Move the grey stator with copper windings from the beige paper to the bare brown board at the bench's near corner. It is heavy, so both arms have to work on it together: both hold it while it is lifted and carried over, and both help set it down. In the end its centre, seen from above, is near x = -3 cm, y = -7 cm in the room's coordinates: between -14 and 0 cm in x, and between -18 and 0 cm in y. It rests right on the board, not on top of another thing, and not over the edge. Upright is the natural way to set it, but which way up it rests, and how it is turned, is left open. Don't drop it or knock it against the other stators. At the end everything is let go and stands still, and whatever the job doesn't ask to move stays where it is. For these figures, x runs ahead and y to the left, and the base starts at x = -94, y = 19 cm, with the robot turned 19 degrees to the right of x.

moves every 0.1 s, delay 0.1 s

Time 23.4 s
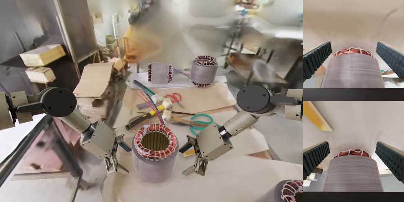C536 R531618319447585500499499400077e608523273 L487619319554584499501501600076e403536274 E500537

hold
R497502501 L503502500
R494503501 L506503500
R491506501 L507506499
R490508501 L508508499
R490508500e486501499 L508508500500499499500
R489507500e485501499 L509508500
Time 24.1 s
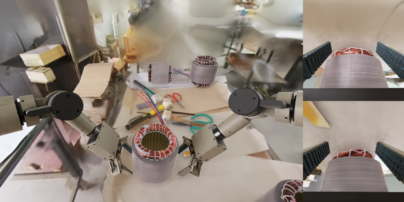C536 R527620319447585500498499400077e604525274 L490621319554584499501500600076e405538274 E500537

R493504500 L507505499
R494502500501500500500 L505502499
R497501500 L502501500
hold
hold
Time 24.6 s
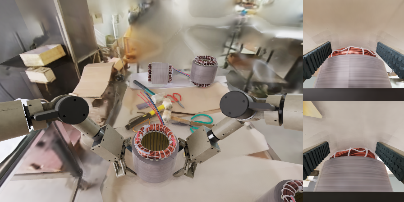C536 R524622319447585501499500400077e600526273 L493623319555584500500500600076e408540274 E500537

hold
R499500500 L501500499
R498500500 L502500499
R497500500 L502500500
R497500500 L503500500
L503500499
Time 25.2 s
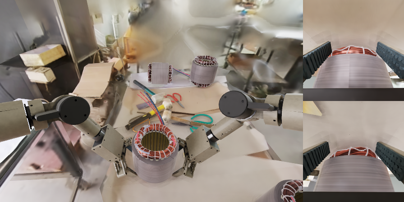C536 R523622320447585501498500400077e599526273 L494623319555584500500500600076e408540274 E500537

L502500499
R498500500 L502500500
R498500500
hold
R499500499
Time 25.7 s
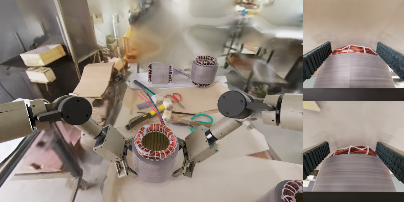C536 R522622320447585501498500400077e599526273 L495623318554584500500500600076e409540274 E500537

R498500499
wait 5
R499498501 L501498500
R498496501 L502496501
R497496501 L502495502
R497495501 L503495502
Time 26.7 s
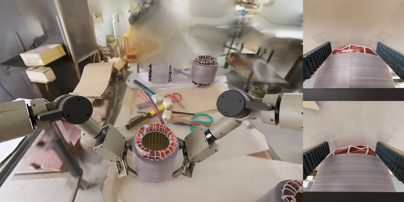C536 R522622319447585500499500400077e598526273 L495623318554584499500501600076e410540274 E500537

R497494502 L503494501
R497493502 L503492501
R492486503e494493497 L503492502
R491484503e494492496 L503492501
R489481503500503502500e494491496 L506489501
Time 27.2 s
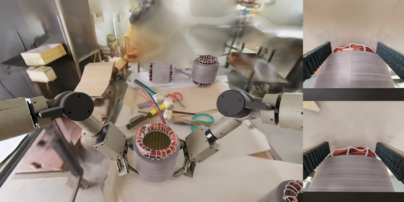C537 R523622319448585500500500400076e598526273 L495621318554584499501501600076e411540273 E500537

R488481502500502502500e494491496 L507487502
R486479503500502502500e493491496 L509484502e502495499
R487480502500502502500e494491496 L504489501
R486479502500503503500e496490496 L511481502
R485478502501502503500e495488495 L511482501e501493499
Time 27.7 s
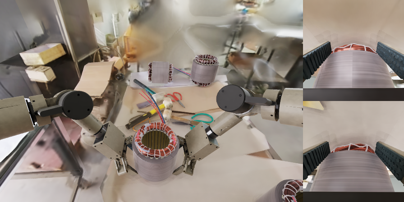C537 R523620319448586499500499400076e597525273 L494622318553585499500502600076e411539273 E500537

R500500500500500500500 L500500500500500500500 B500500500
R500500500500500500500 L500500500
R503504499
hold
hold
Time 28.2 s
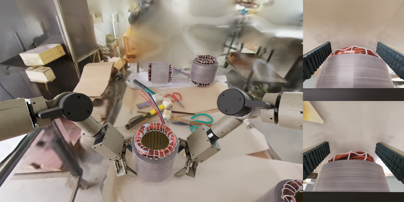C537 R525623319449586499501499400076e598526273 L493623318552585498499503600076e410540274 E500537

hold
R503499500 L497499500
R507499500500501501500 L494499500
R510496501 L491497501501500499500
R511493501500501501500 L489495501
R510491500 L489494500501501500500
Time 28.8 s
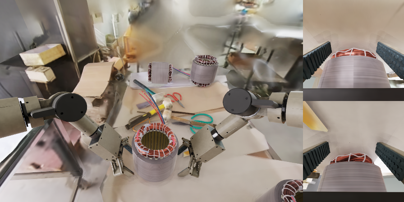C537 R528622319448586499500498400077e601525273 L490622318553585499500502600076e406539274 E500537

R510490500501501501500 L490493500
R506492501 L493494500
R504495501 L496495501500500499500
R502497500 L498497501
hold
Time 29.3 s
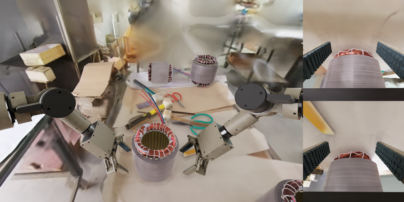C537 R532618319447585500498499400077e606522272 L486619318554584499501501600076e402536274 E500537

hold
hold
R496501500 L503501500
R493502500 L506503500
R490504500 L507505500
R488506501500500501500 L508506500501501500500
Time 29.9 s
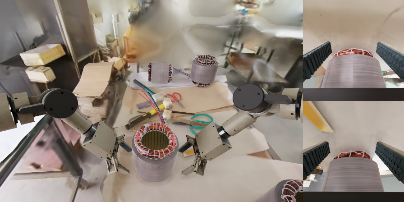C537 R530619319447585500498499400077e604522272 L488620319554584499500501600076e403537274 E500537

R487506501 L510506500
R488506500 L510506500
R491504500 L507504500
R493501500 L505502500
R497500499 L502501500
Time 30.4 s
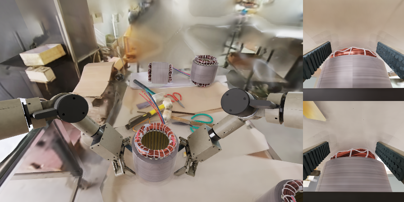C537 R524622320447585500498499400077e600526273 L492622319554584499501500600076e408540274 E500537

R500500500
hold
hold
hold
R499500499 L501499500
R497500499 L503499500
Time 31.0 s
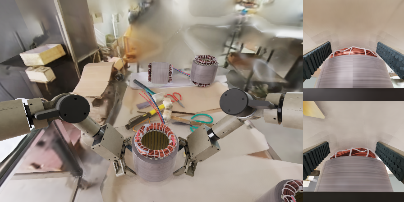C537 R524622320447585500498499400077e599526273 L493623319554584499501500600076e408540274 E500537

R497500500 L504500500
R497500500 L503500500
R497499500 L502499500
L502499500
L502500500
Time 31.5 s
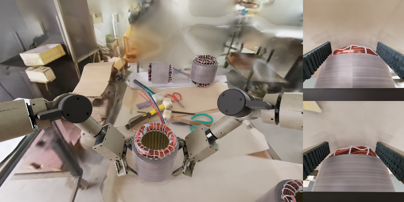C537 R522622320447585500499499400077e598526273 L494623319554584499501500600076e410540274 E500537

R499500500 L502500500
hold
hold
L502499500
R499500500 L502499500
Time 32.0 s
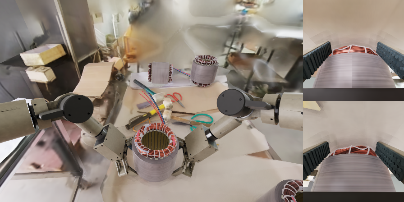C537 R522622320447585500498499400077e598526273 L495623319554584499501500600076e410541274 E500537

hold
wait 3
R499497500 L501497500
R498496501 L502496501
R498495502 L503495502
R498494502 L503494501
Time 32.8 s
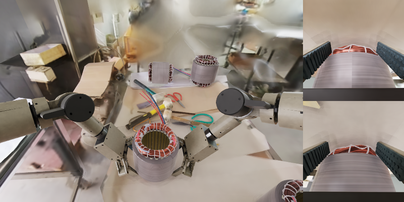C537 R522621319447585500499499400077e597526273 L495623319553585499501500600076e411541273 E500537

R497493502 L503493501
R497493502 L504492502
R497492502 L504491501
R497490501 L503490500
R498490501 L503489501
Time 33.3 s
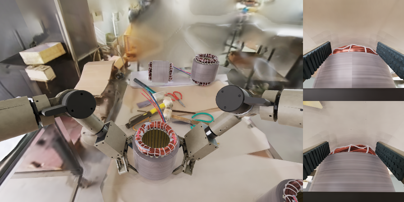C537 R522620319448585499500499400076e597526273 L495622318552585498501501600076e412540273 E500537

R498489502 L503488501
R498489502 L503488501
R497488501 L503488501
R497488501 L503488500
R497489500 L503488499
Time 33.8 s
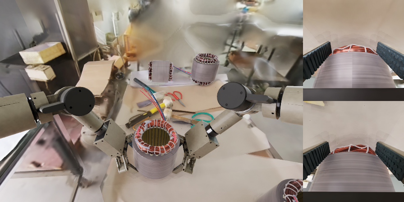C537 R522618319448585499499498400076e597524272 L494620318552585498501501600076e412539273 E500537

R497489499 L503488498
R498488498 L503488497
R498488497 L503487496
R497489496 L502487495
R497489494 L502488494
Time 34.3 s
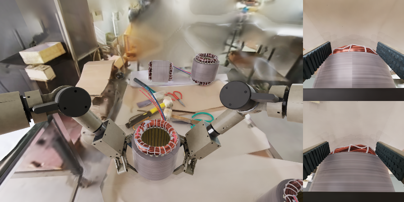C537 R522617317448585499500498400076e598522271 L494618316552585498501502600076e410536273 E500537

R497489493 L502488492
R497489492 L502488491
R497489490 L501488490
R497489489 L501488489
R497489489 L501489488
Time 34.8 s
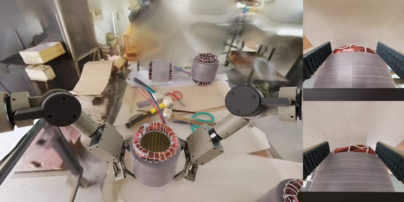C537 R521615311448585499499498400076e600517270 L494616310552585498501502600076e405531273 E500537

R498490494e508493497 L502490493
R497491494e508494497 L502490493
R497491490 L501490490
R497491491 L501490491
R497491492 L501490491
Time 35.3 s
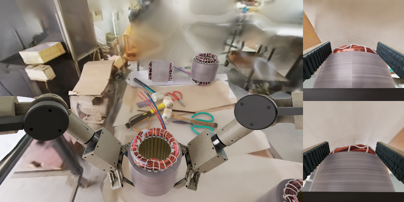C537 R521614305448585498499498400077e603514269 L493615304552585498501502600076e401527272 E500537

R497491490 L501491489
R497491490 L501491489e493490496
R497491490 L501491490
R497492489 L502491488
R498492490e505492495 L502491489
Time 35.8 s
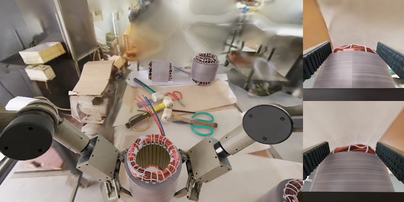C537 R520613298448585498500498400077e603509267 L492615298552585498501502600076e399523271 E500537

R498492490e505492495 L501491489
R496492489 L501491489
R497492490 L501491490
R497493490 L501491490e504478490
R497493489 L501492489e506476489
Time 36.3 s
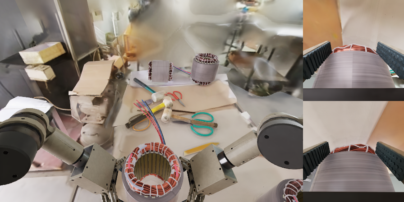C537 R520613291448585498500498400077e604506265 L492614291552585497501503600076e397518269 E500537

R497493490 L501492490
R497493490 L501492490
R497493489 L501492489
R497493490 L501492490
R497494490 L501493490
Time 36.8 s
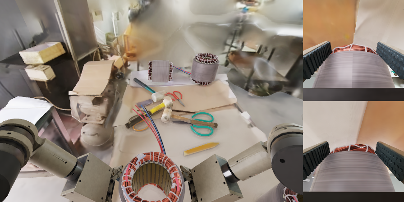C537 R519613284448585498500498400077e602502262 L491614284552585497501502600076e399510266 E500537

R497494490 L501494489e507482489
R497494490 L501494490e507483489
R497494490 L501494490
R497495489e499493494 L501494489
R497495490e499494494 L501494490
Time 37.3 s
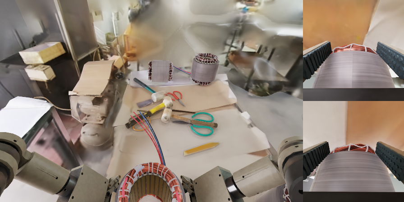C537 R518613277448585498500498400077e600499260 L490614277552585497501503600076e402505263 E500537

R497495490 L501495490
R497496490 L501496489
R497496491 L501495490
R497496491 L501496490
R497497490 L501497490
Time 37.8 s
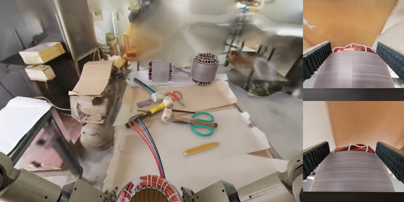C537 R518614270448585498500498400077e598497258 L490615270552585497501503600076e405501260 E500537

R497497494 L501496494
R497497495 L501497495
R498498493 L501498493
R498497496 L502496495
R497497498 L502497497
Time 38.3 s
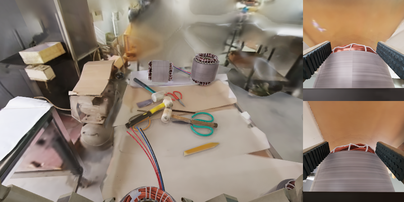C537 R517615265448585498500498400077e595496256 L489616265552585497501503600076e408498258 E500537

R497498497 L502499496
R498497498 L502497498
R498498500 L502497500
R497499500 L502499500
R497500500 L502500500
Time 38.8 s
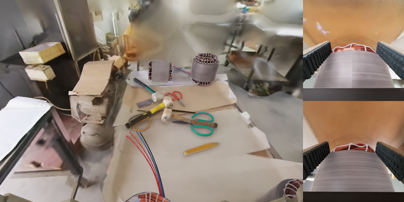C537 R517617263448585498500498400076e593496256 L489618263552585498501503600076e410498257 E500537

R498500501 L502500501
R498497502 L502497502
R498497503 L502497502
R498499503 L503498502
R498498502 L503498502
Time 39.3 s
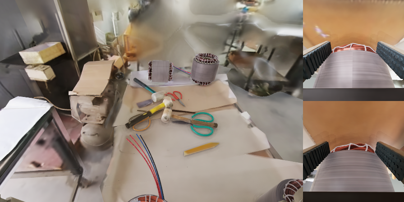C537 R517619263448585498499498400076e591497257 L489620262552585498501502600076e411499257 E500537

R498497502 L502497502
R498498502 L501497501
R498498502 L502498501
R499498502 L502498501
R499499501 L501498501
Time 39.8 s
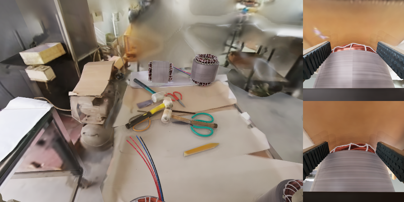C537 R517620263447585499500498400078e591498257 L489622263553585498501502600077e412500258 E500537

L501499501
R499499501 L501499501
R500500501 L501500501
R500501501 L501500500
R499500500500501501506
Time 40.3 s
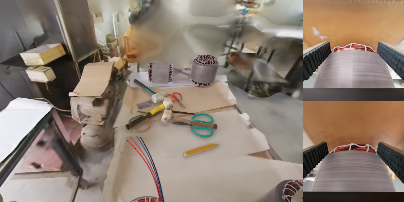C537 R517621264447585500499499400080e591499258 L489622263553585499501501600078e413500258 E500537

R499500500 L501500501
R500501500 L501501500
R500501500 L500501500
R500501500 L500502500
R500502500 L500502500
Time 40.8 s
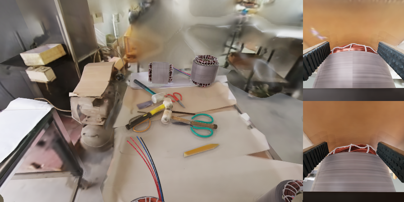C537 R517622264446584500498499400079e590500258 L489623263554584499501500600079e414500258 E500537

L500501500
hold
R499499501 L501499500
hold
hold
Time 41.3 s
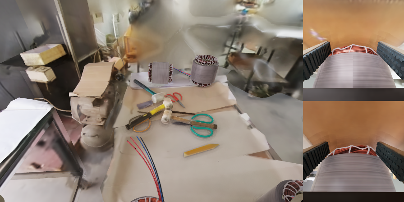C537 R517622264446584500498499400077e591499258 L489624263554584499501500600077e413500258 E500537

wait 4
R508493501500500499500 L492493502
R516486503500500498500 L484486503500500502500
R519474507500500498500 L482474507
R520465509500500497500 L482464509501500501500
R518462510 L483462510501500502500
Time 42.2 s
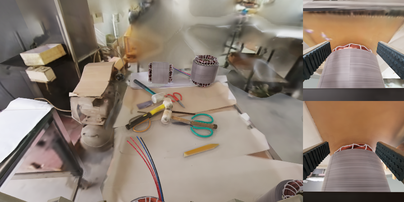C537 R524614265449586499498498400077e599494255 L482615265551586499501501600077e403496256 E500537

R516461510501500499500 L484461510
R516461510 L484461510500499500500
R517461510501500499500 L484461510500499501500
R518462509 L483461510
R517461510501500499500 L482462510501500501500
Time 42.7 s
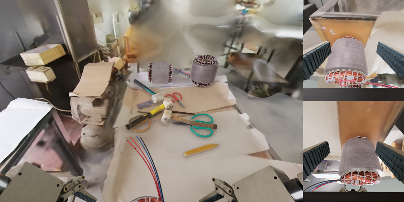C537 R534594270452588499499498400077e616484246 L472595270548587499501501600077e384491250 E500537

R520463509 L481463508
R520463508 L480463508
R522464508500501499500 L479464508500500501500
R522465508 L477465508
R524466508501500499500 L476466507e476509494
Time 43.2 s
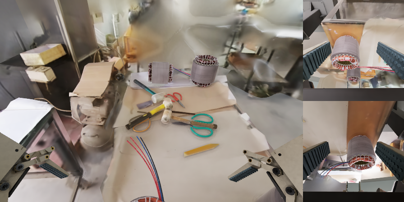C537 R546574274454589499498498400077e629481237 L460575274546589499501501600077e370491243 E500537

R526467506 L475467506501499500500e477511496
R519475505 L481476504
R512485503 L488484503
R506493502 L494492502
R501498501 L500498501
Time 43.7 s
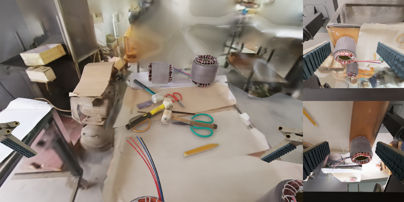C537 R556561276455589500498499400077e636481232 L450562277546589500501500600077e362493240 E500537

hold
hold
hold
hold
hold
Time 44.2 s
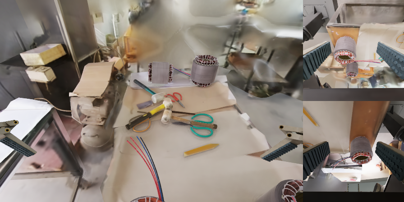C537 R557561276455589500498499400077e637481232 L450562277546589500501500600077e362493240 E500537

hold
hold
hold
hold
hold
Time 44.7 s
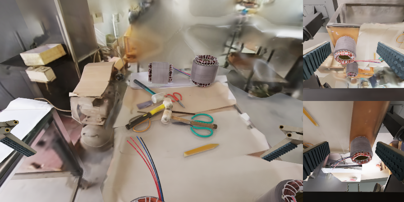C537 R557561276455589500498499400077e637481232 L450562277546589500501500600077e362493240 E500537

hold
hold
hold
hold
hold
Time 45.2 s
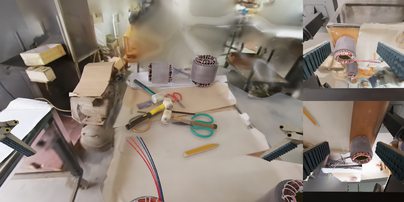C537 R557561276455589500498499400077e637481232 L450562277546589500501500600077e362493240 E500537

done
